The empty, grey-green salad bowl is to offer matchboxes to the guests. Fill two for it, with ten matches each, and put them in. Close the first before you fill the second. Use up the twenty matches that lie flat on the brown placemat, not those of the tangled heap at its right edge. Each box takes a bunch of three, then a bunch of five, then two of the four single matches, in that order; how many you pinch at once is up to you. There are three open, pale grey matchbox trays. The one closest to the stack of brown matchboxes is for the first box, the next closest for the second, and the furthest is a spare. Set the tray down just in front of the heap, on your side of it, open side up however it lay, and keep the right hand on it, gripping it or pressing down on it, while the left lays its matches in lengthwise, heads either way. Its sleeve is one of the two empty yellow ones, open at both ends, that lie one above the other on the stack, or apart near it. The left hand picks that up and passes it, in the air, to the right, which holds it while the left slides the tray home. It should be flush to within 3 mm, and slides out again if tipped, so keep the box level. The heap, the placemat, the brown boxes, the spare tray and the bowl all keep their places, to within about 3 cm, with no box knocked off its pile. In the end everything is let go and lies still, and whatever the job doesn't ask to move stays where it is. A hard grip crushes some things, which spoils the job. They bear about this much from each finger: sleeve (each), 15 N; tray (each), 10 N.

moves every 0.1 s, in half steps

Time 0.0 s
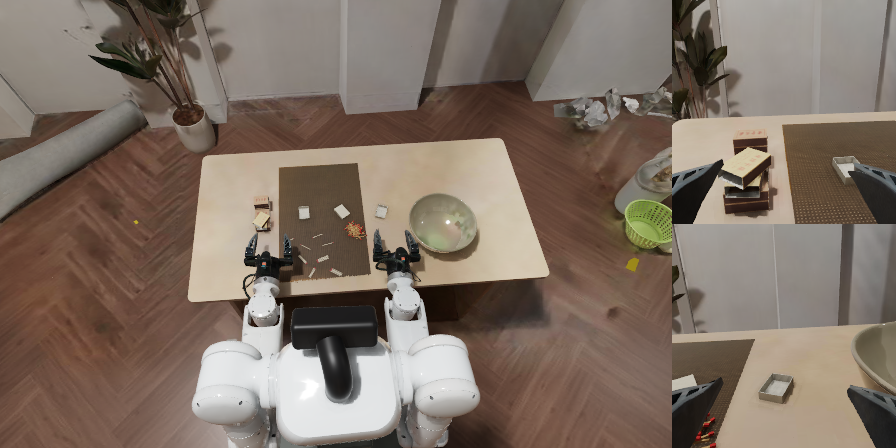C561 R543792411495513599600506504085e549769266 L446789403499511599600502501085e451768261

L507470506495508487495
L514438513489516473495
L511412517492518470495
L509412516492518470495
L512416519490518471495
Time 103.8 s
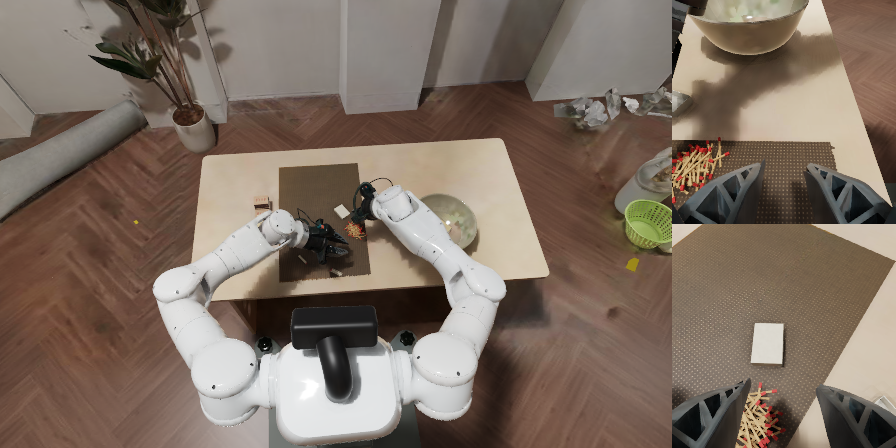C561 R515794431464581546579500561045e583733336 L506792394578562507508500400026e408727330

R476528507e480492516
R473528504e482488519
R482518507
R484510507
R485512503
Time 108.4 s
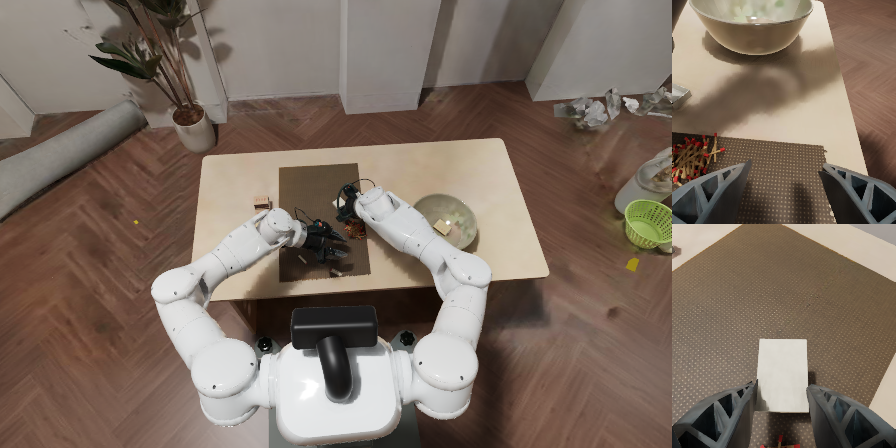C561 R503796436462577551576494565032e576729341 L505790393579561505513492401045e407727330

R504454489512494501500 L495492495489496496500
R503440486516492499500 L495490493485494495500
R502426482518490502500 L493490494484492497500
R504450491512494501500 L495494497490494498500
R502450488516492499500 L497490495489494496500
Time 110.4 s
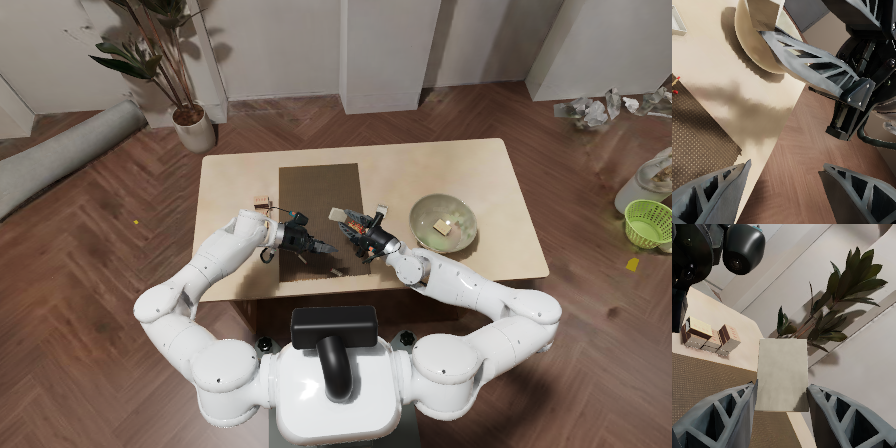C561 R501762405424509564538426556032e608723315 L496775384591541496532423445045e399729320

R504510462531482498500 L488484489475488493500
R504510462531482498500e499520484 L490484488475488493500e484484490
R502508462533482501500e497522487 L490484488475488493500e481478492
R504512462531484500500 L488484489477490495500
R498512461531482500500 L488484489475488495500
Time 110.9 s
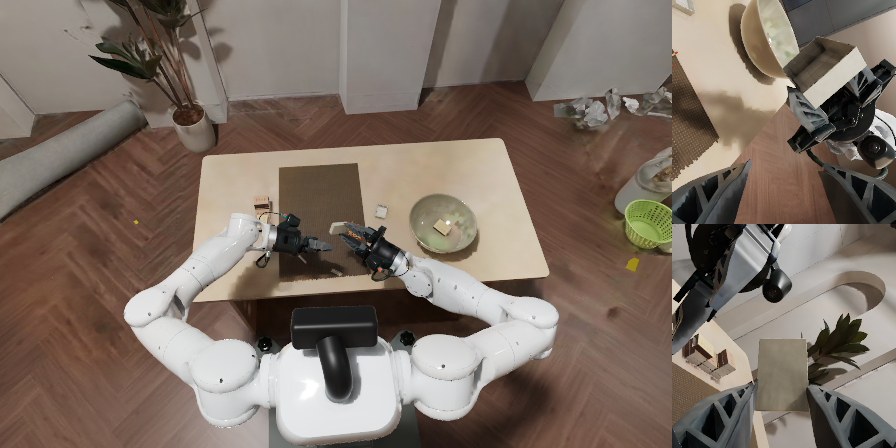C561 R501762395414491551530412536032e607727313 L494771381594534497532410469045e395726317

R498512463533480501500 L490484488475488495500
R500516463533480501500 L489484485475490493500
R499516465529484500500 L490484488477490493500e483476492
R498516471524486501500 L491488492482490496500e485472495
R497512475520488500500 L493492494486494499500
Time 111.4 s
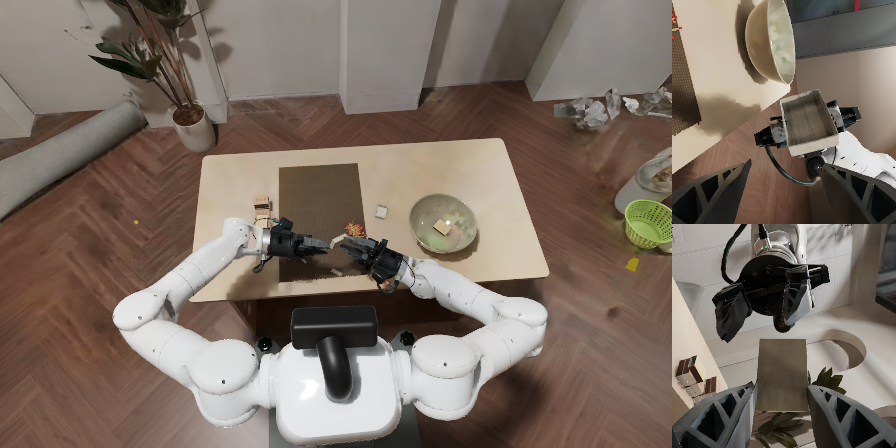C561 R501765386408480533526405515032e604731315 L491767379596528500528405491045e392723314

R498510489510494500500 L497494495492496498500
R498506489508494500500 L497496495494498499500
R499506485510492500500 L497494495492496498500
R499508485510492500500 L497496493490496498500e494480501
R497508487512494501500 L497494495490496498500e493478503
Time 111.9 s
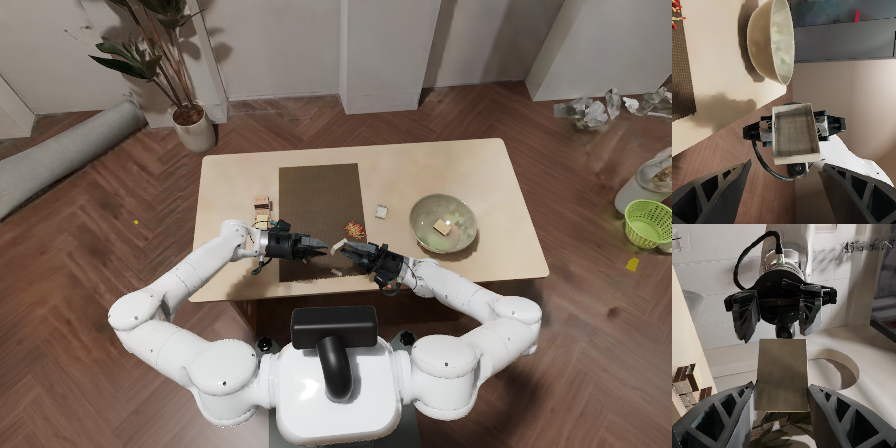C561 R501766383406477526526404508032e602733316 L490766378596527501527404498045e390721313

R497508485512494501500 L496492497492496498500
R499506487508494500500 L496494497494496499500
R499504496
hold
hold
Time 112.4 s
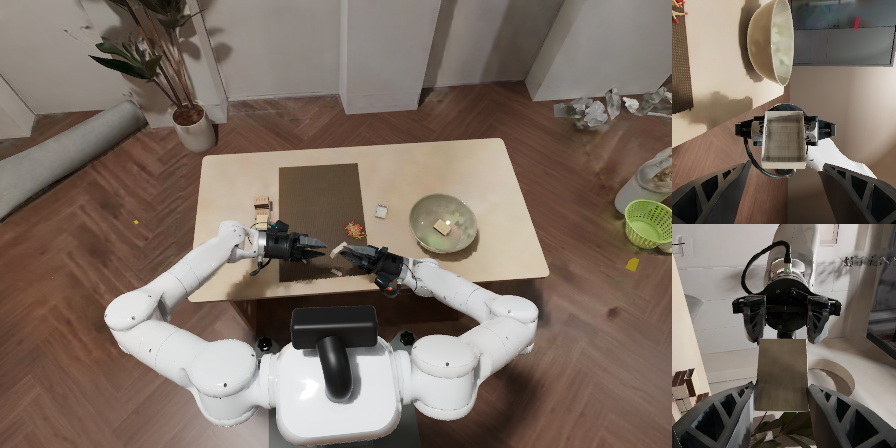C561 R501767381405476521525403503032e601734317 L490764377597526502525403503045e390719313

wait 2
L516504499
L527508499502500500500
L531506496
L525508497502500500500
L521506496
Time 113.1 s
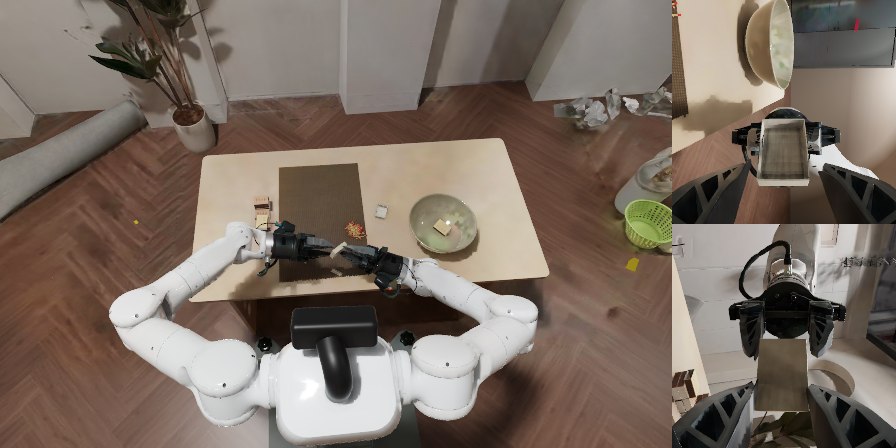C561 R501767381405476521525403503032e601734317 L495766378596526504526403502045e391720315

L515504495
L515504497
L517504497e505492513
L517506497e505492513
L513500499
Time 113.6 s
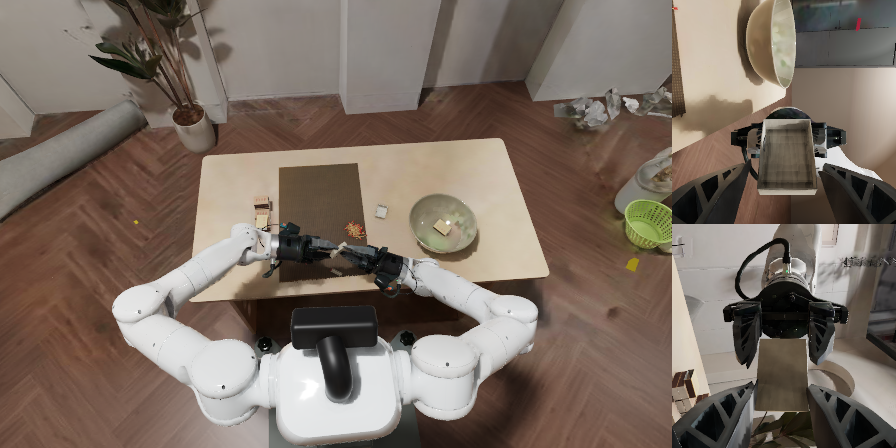C561 R501767381405476521525403503032e601734317 L498767377596526504526404502045e392719317

L510498500
L506500501
hold
L502500500500500500495
L502500500500500500495
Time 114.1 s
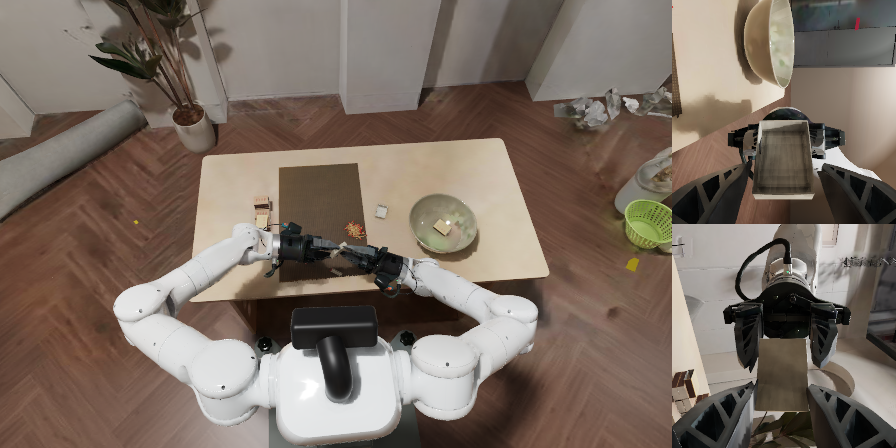C561 R501767381405476521525403503032e601734317 L499767377596526504526403502043e392720317

L500500500500500500495
L500500500500500500495
L500500500500500500495
L500500500500500500495
L500500500500500500495
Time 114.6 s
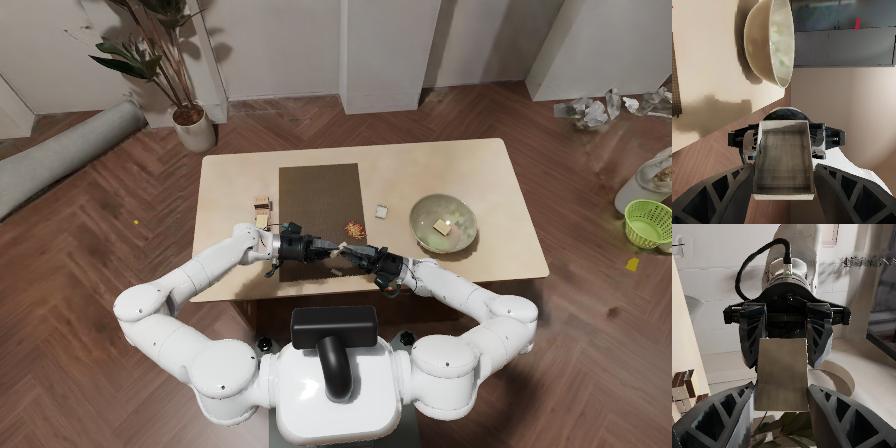C561 R501767381405476521525403503032e601734317 L499767377596526504526403502036e392720317

L500500500500500500495
hold
hold
hold
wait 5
R500500500500500500514
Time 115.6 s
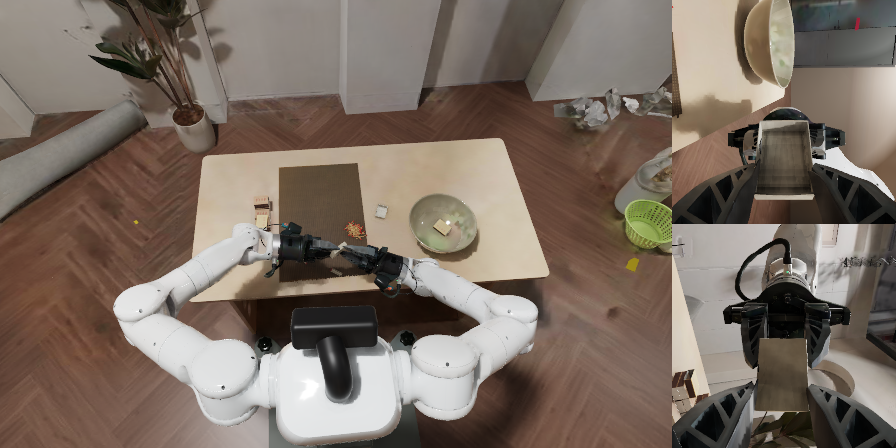C561 R501767381405476521525403503032e601734317 L499767377596526504526403502032e392720317

R500500500500500500512
R500500500500500500507
hold
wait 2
R526510495498502502500 L489502502505500503495
R549518492494502501500 L479504504509502508495
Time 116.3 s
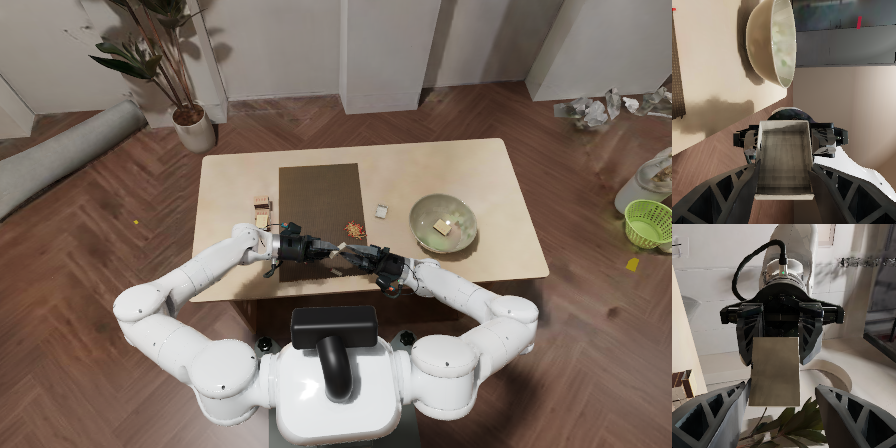C561 R502767381406474521527404503043e601734317 L498767377596527504527404501032e392719317

R546532497477508501519 L492518511519502514495
R532534505467514503519 L508532518528502520508
R518534500462514504511 L521536515530504523500
R518534502463514502500 L523534515528506522500
R516532503462512504500 L521536515528506522500
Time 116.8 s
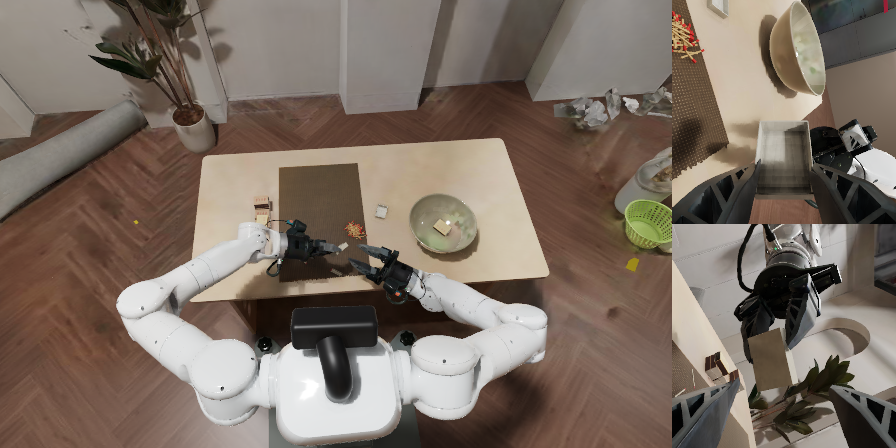C561 R510775382410481538531409528061e605732311 L500776382589544510545414476032e394720319

R516532503462512504500 L521538515530504525500
R516532503464514505500 L521538515530504525500
R518530502464514505500 L524536513530506523500
R516532501463514502500 L521536515530506523500
R516532503463514502500 L522538513528506522500
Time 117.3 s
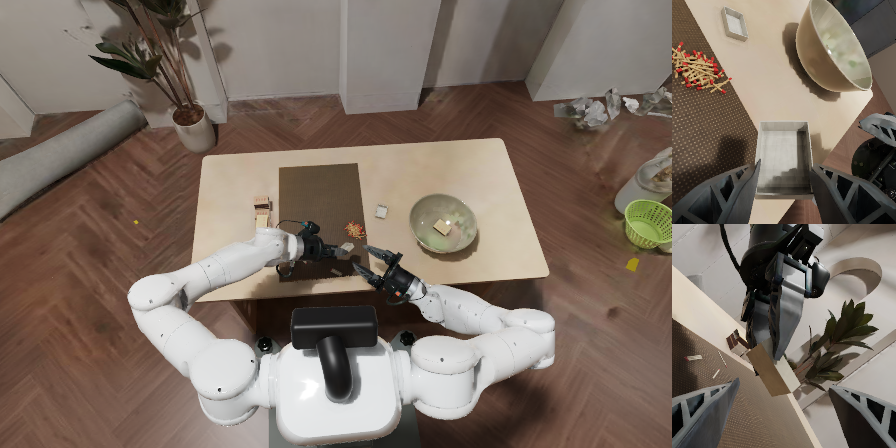C561 R514783384416493554540425552061e608730308 L504786387578558522561436454032e398721324

R516530503464512505500 L524538513528504522500
R518530504464512505500 L524538513530504523500
R517530506465514503500 L524538511530506523500
R517528506465514503500e510492484 L522540511528506524500
R515528505464514505500e510492484 L522540511528506524500
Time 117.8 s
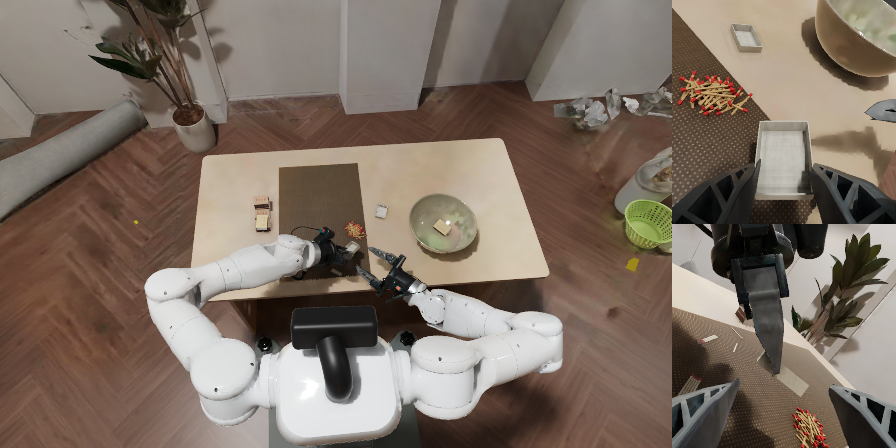C561 R518791386423509564550446568061e610727306 L509796392565566537570466437032e405724329

R518530504462514504500 L524540513528504522500e534530513
R516530501462512504500 L521542515528504522500e534532511
R517526506464514505500 L522542511528504522500
R515526507469512504500 L516546510523504519500
R511520504473510502500 L514548503514504513500
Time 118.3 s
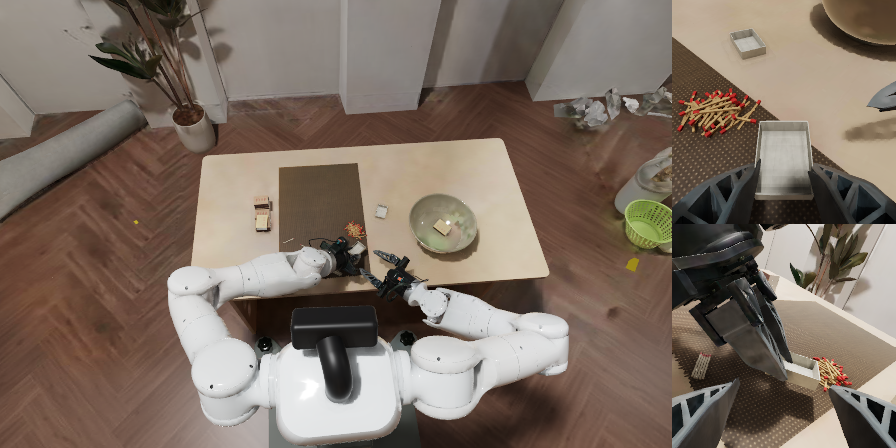C561 R522799387431528566560472575061e612725304 L514806396554567551571495430032e413730332

R509516504479508502500 L507542504510502510500
R509514504477508503500 L504532501505500505500
R511518506475510503500 L500526498
R511512508479510504500 L498522500
R505506503489504502500 L500514498
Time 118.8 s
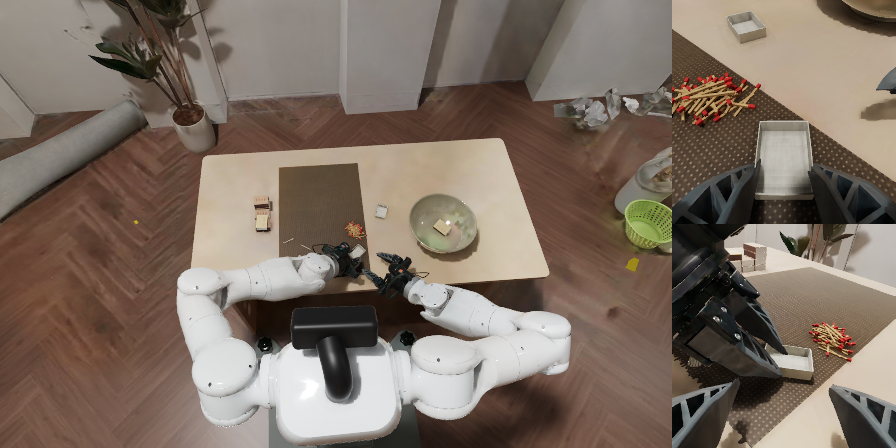C561 R524804388435539565567488574061e612724305 L514812397552567553571500430032e416733333

R505506503490504500500 L500506498
R507510504485506501500
R505508505485506503500
R507510504485506503500
R505508503487504501500
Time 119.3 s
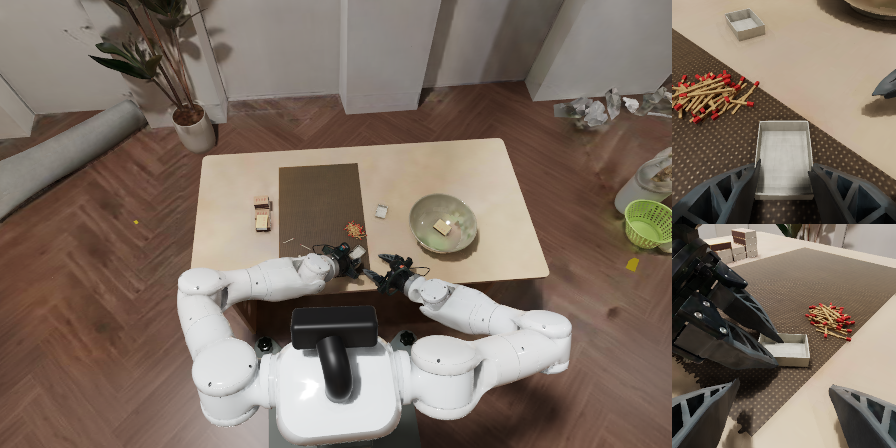C561 R526806389437545563570498571061e612724305 L514813396552567553571500430032e417733333

R504504503494502501500
R501498504
hold
hold
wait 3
L500500500500500500514
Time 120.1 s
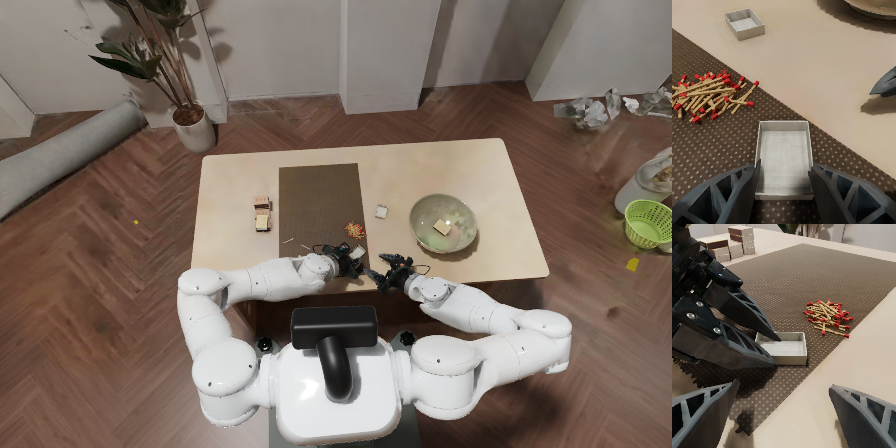C561 R526807389437547562571500571061e612723305 L514813396552567553571500430034e417733333

L500500500500500500513
L500500500500500500508
hold
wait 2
L490474490
L480450479
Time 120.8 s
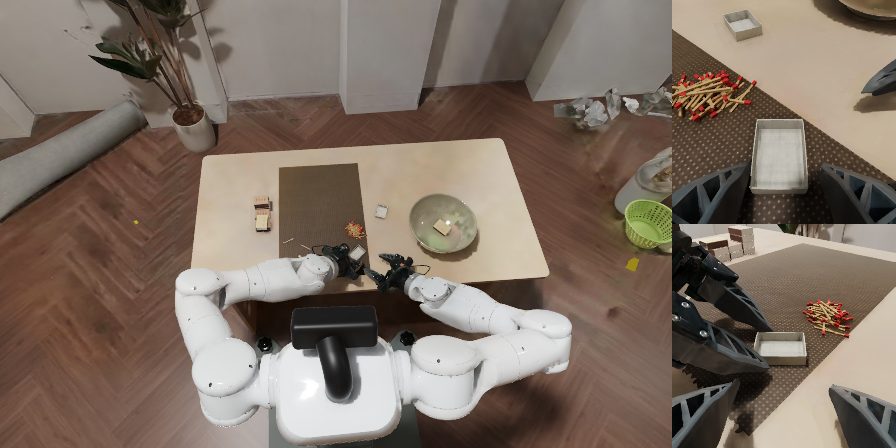C561 R526807389437547562571500571061e612724306 L513810394552567552571500430044e415732332

R485510511 L466454487496484501500
R470520524 L462474494490468500500
R461522531 L467490493486464499495
R460522533500498500500 L467496493486464499495
R470516524 L466498497488464499495e500526482
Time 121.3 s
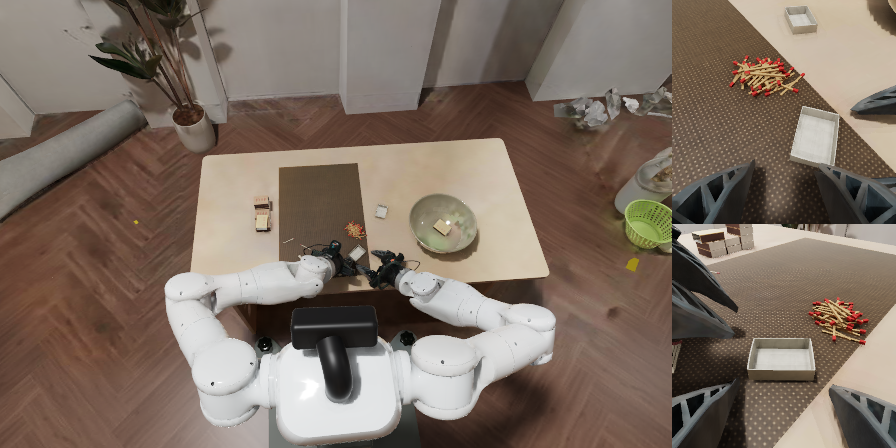C561 R519812395437547562570500571061e607729311 L504806393536573559588495453040e411733329

R480510518 L468498497488464499495e504528482
R490506510 L468502495486464499495
R493504505 L472498496486464499495
R497502504500500500495 L472496496486464499495
R500502502500500500495 L472496496486464497495
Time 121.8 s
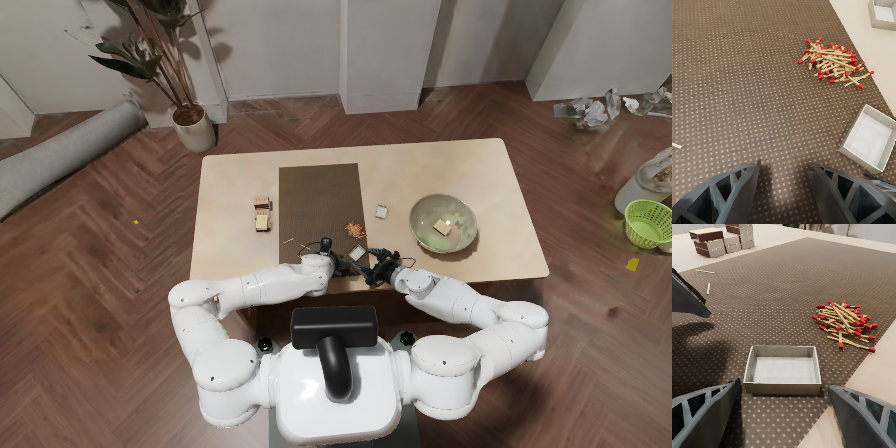C561 R517813397437547562570500572060e605731313 L495806393518579558598491482032e412737327

R502500500500500500495 L472498496488464499495
R500500500500500500495 L470498498488464499495
R500500500500500500495 L470498498486462499495
R500500500500500500495 L467498499486462499495
R500500500500500500495 L471498500488464499495
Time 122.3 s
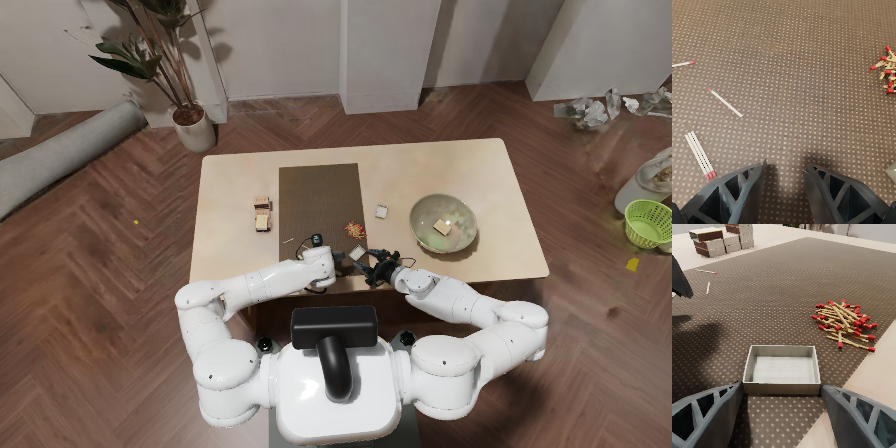C561 R517813397437547562570500572051e605732313 L486806392497587550597491520023e416740328

R500500500500500500495 L467498499488464499495
R500500500500500500495 L468498497486464499500
L468498497486462499500
L484498501492478500500
R500502500500500500508 L485500501494482501500e505482517
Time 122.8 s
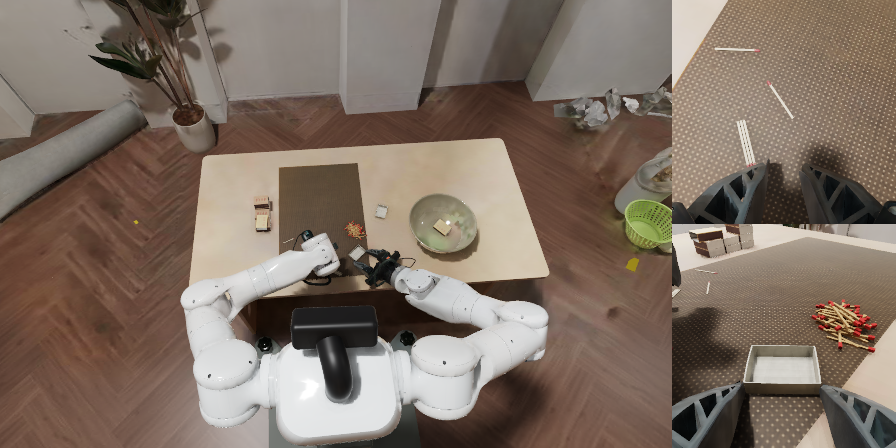C561 R517813397437547562570500572049e605732313 L479806391485591538588494547020e420741329

L480500498492478500500e504474521
L477494503493478503500
L487494503496488501500
L494496501496490499500
L488498499496486499500e500470520
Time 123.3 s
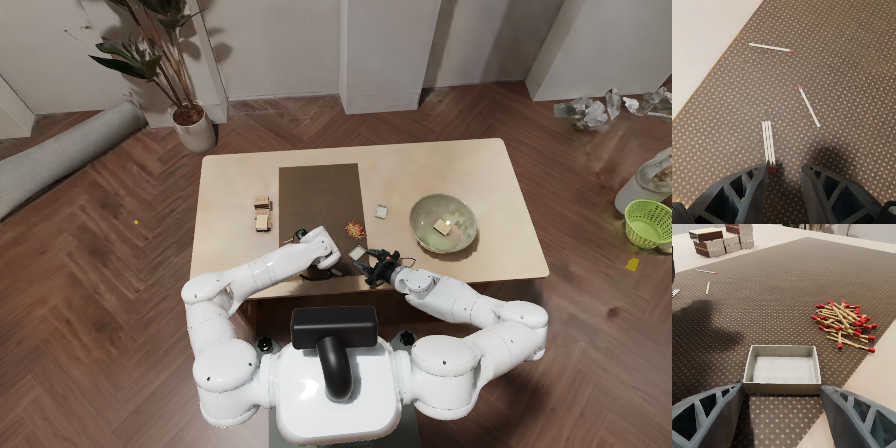C561 R517813397437547562570500572049e605732313 L475806391480593532581497559020e420738332

L486498499494482501500e499464524
L478492508495484503500
L485494505496488501500
L496498501498494500500
Le500484510
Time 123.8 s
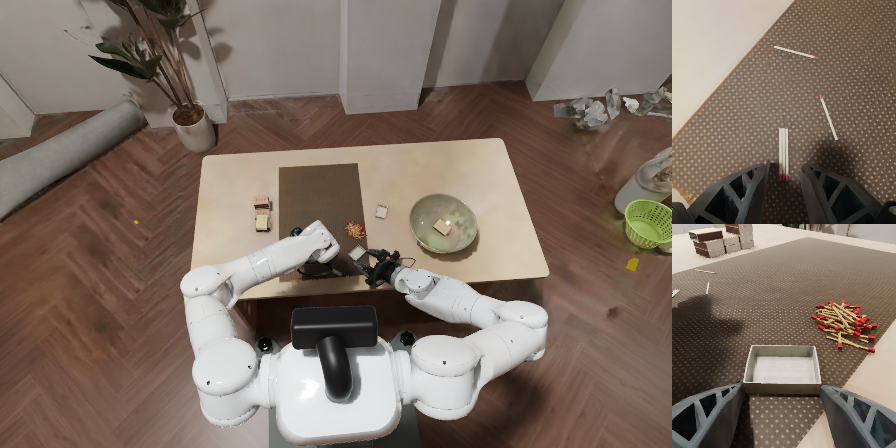C561 R517813397437547562570500572049e605732313 L472806391477594525573500568020e421734335

Le498484510
L497494504
L498498502
hold
hold
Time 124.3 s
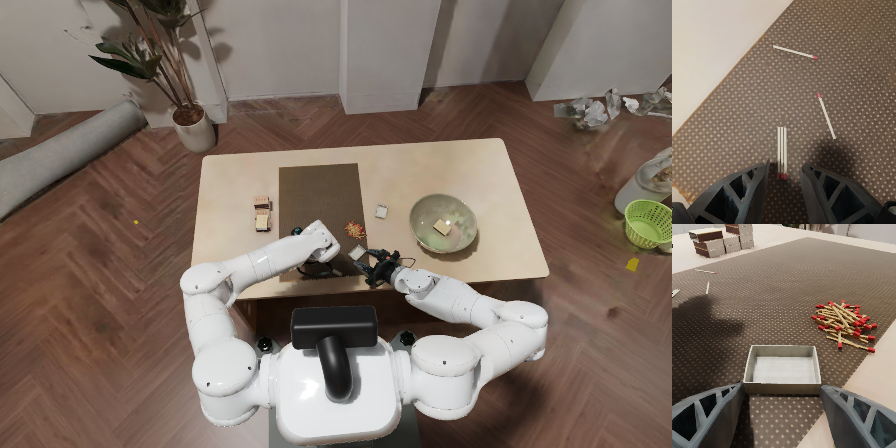C561 R517813397437547562570500572049e605732313 L472806391477594525573500568020e421732336

hold
hold
hold
hold
L492522507
L487542512
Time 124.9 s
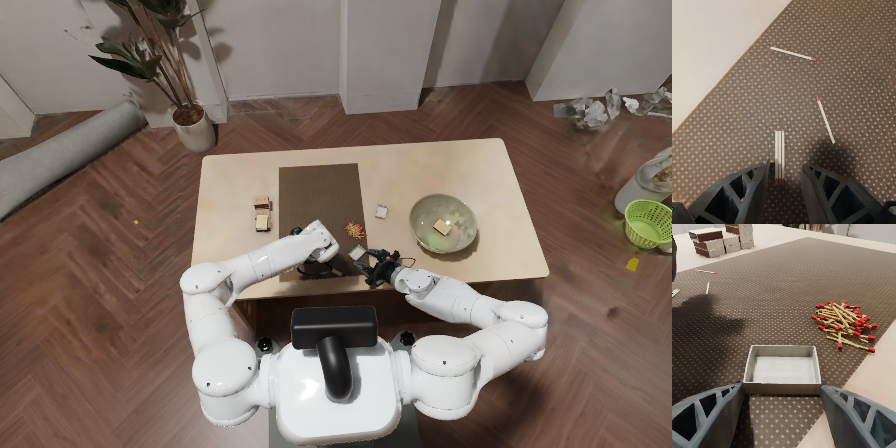C561 R517813397437547562570500572049e605732313 L471808392477594526573499568020e420732336

L487538503
L494524501e504486509
L499520504e503480513
L494510509
L499506504
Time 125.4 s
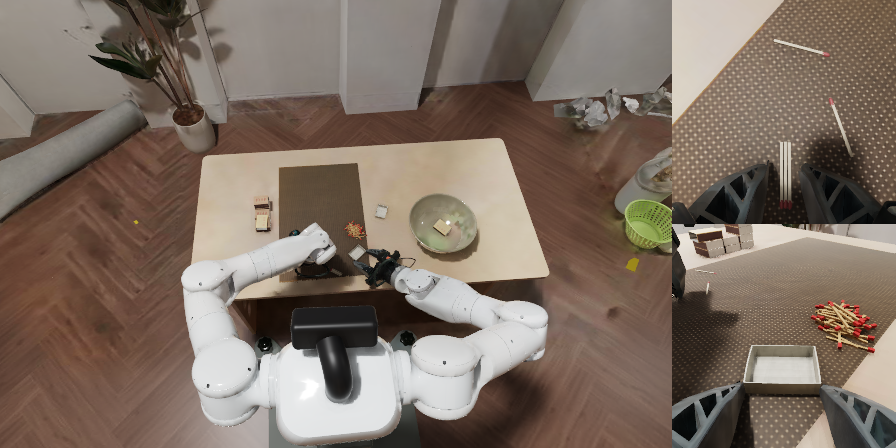C561 R517813397437547562570500572049e605732313 L470814393477594525573500568019e421731337

L500506502
L500506502e503490507
L498506502500500500495e503490507
L498504502500500502495
L498506500500500502492
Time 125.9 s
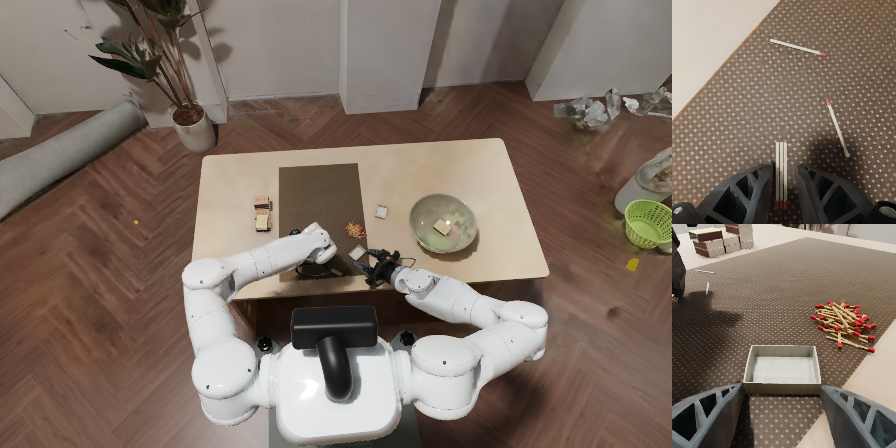C561 R517813397437547562570500572049e605732313 L470814393477594525573499568013e421729338

L496506499500500502494
L495506497500500502495
L495506495500500502495
L495504495498500502495
L495504495
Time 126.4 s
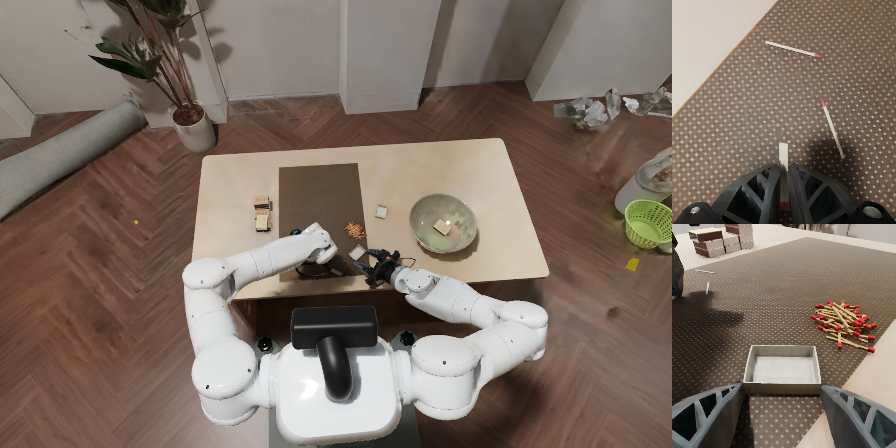C561 R517813397437547562570500572049e605732313 L470814394477594526573499568004e421729338

L495504495
L495504495
L502478500498498502505
L509450506
L513456515
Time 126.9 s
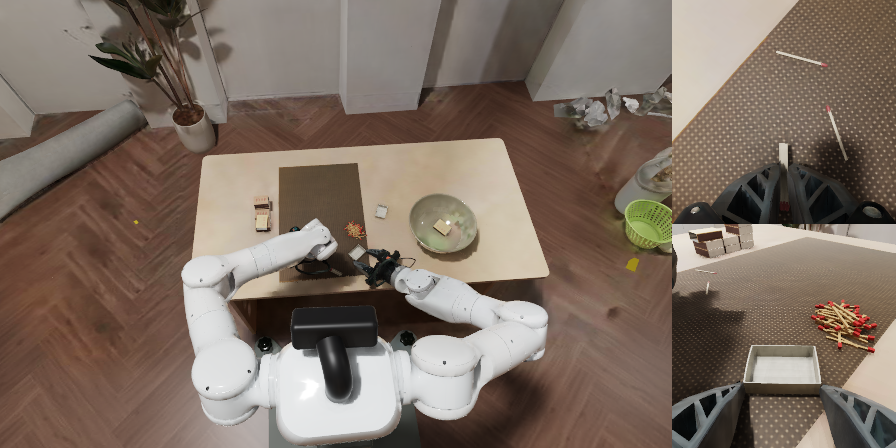C561 R517813397437547562570500572049e605732313 L470809394475594524572501569004e422728339

L514478511
L508496500
L508496500
L508496500
L506496501
L504498501
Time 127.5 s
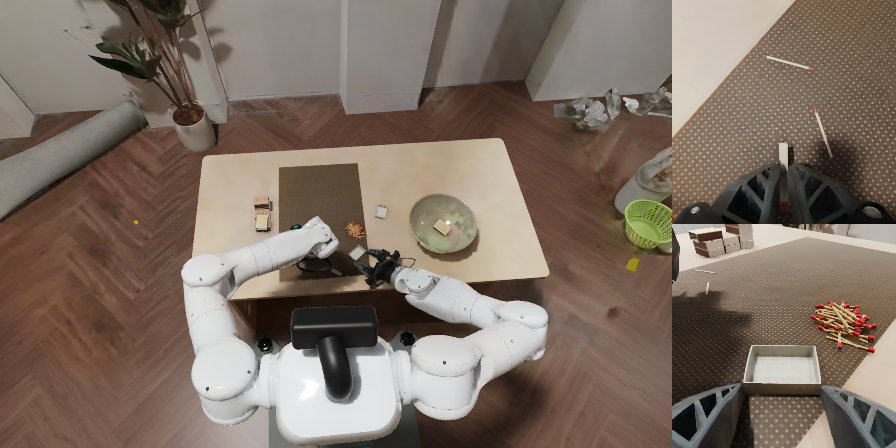C561 R517813397437547562570500572049e605732313 L471808394476594525573500569004e422727339

hold
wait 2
L518498504500518500508
L532496505500532500500
L540496504502538498500
L538498506502538500500
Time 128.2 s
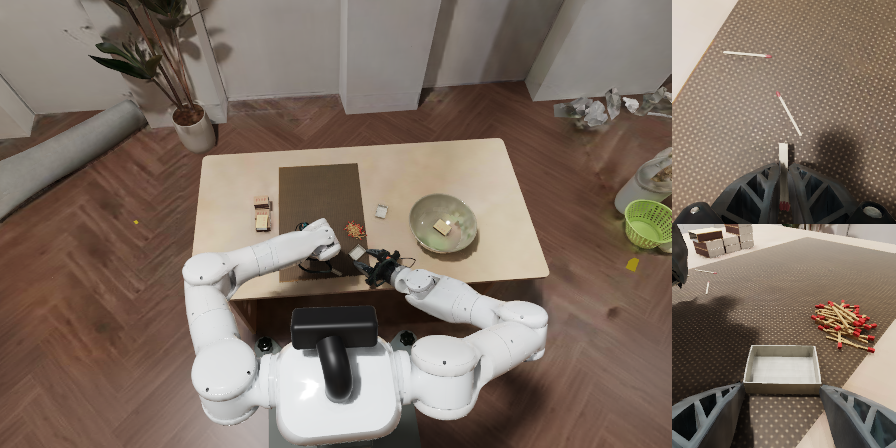C561 R517813397437547562570500572049e605732313 L477807395482594529584500554004e422726340

L538500506500538500500e507474514
L540498506500538500500e509472516
L533494509502538502500
L538496506502538500500
L538498506502538500500
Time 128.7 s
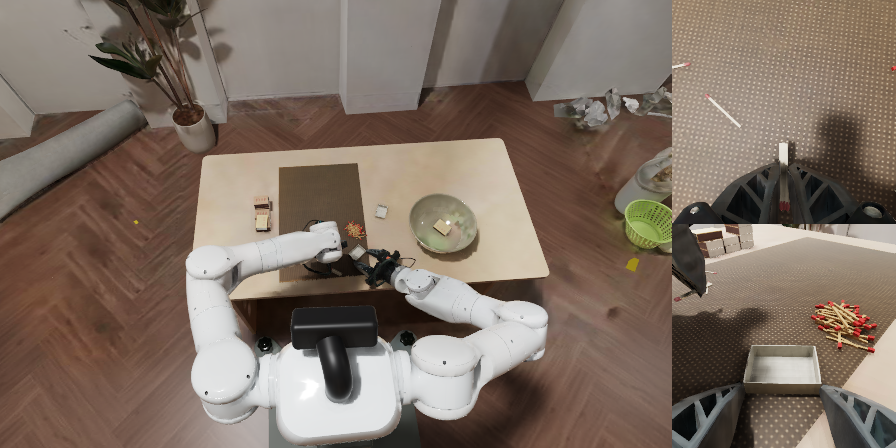C561 R517813397437547562570500572049e605732313 L488807396494594533598500518004e425721343

L538498506500538500500
L538498506500536500500
L535498507502536500500
L536498505502538500500
L535498507500536500500
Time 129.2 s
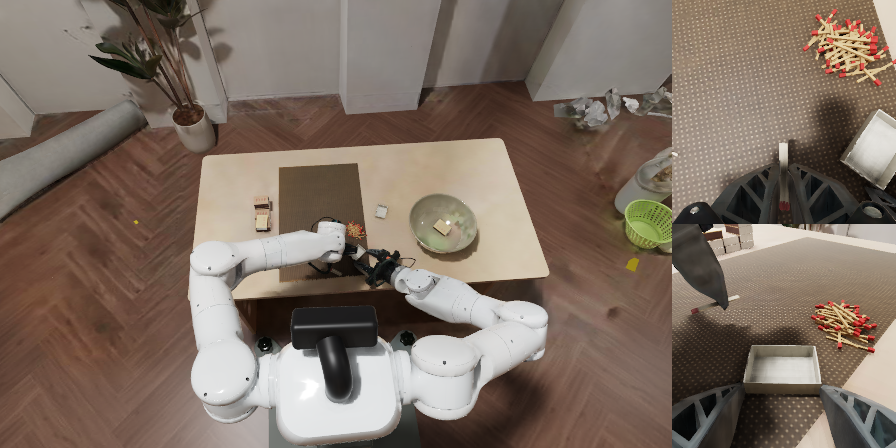C561 R517813397437547562570500572049e605732313 L498806397506594533599500483004e427719344

L535498507500536500500
L535498507502536500500
L535498507502538500500
L535498507500538502500
L529498508500532502500e518502504
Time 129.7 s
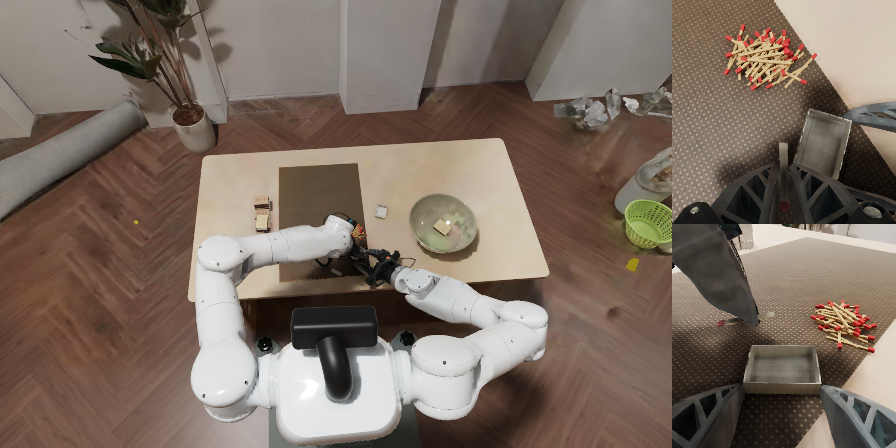C561 R517813397437547562570500572049e605732313 L508805398517594530587500451004e431716346

L525498507502526500500e514502503
L522502503500522498500
L512502501500512500500
L507500506500510502500
L509500504500512502500
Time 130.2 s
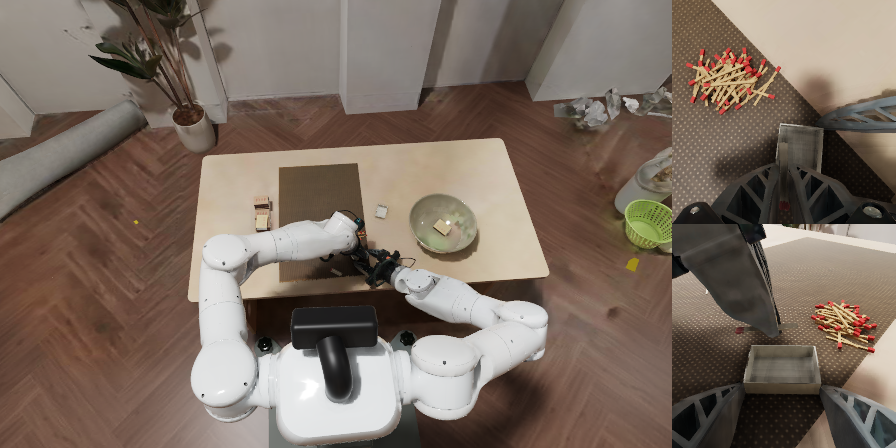C561 R517813397437547562570500572049e605732313 L512805399521594527579500438004e434716347

L511500504500514500500
L512500502500514500500
L511500504500514500500e517478508
L507500504502510500500e515476507
L498500508
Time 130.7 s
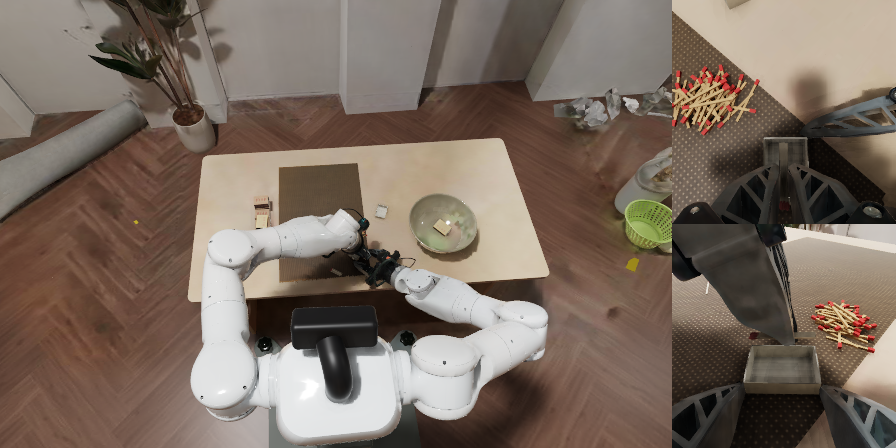C561 R517813397437547562570500572049e605732313 L516805399524594524571500429004e437712348

L497500504
hold
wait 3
L500512502
L500520502
L498524500498498500500
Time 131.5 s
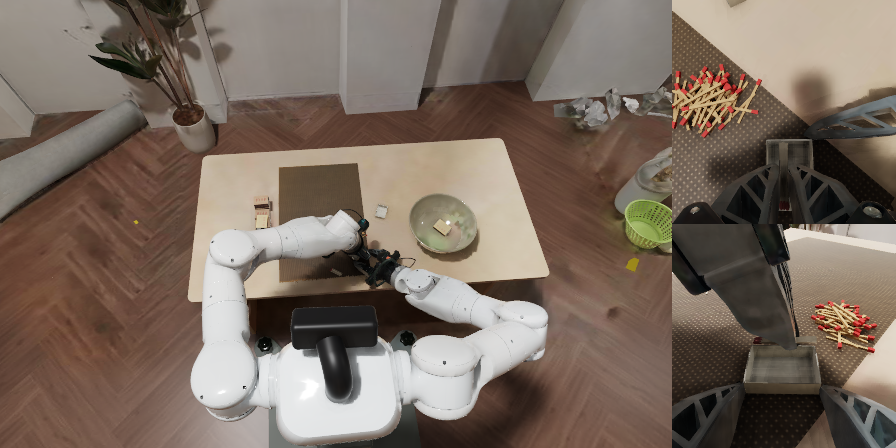C561 R517813397437547562570500572049e605732313 L516807400525594525571500429004e438713348

L498520498
L498514500
L500514500e510496502
L500514500e512496502
L498514502
